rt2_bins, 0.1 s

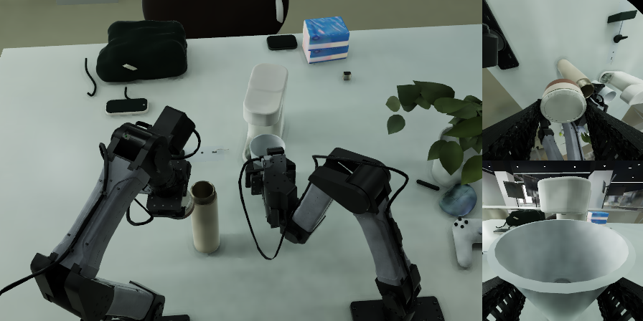R 398 -29 101, 100 4 -6, 4 -100 1, 79. L 154 181 267, 26 -17 -95, 94 -16 29, 64. Camera -509 113 1123, 66 -6 -75, -8 -100 0

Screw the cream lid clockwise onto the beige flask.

0 129 128 125 126 129 129 59 128 128 128 128 128 128 100
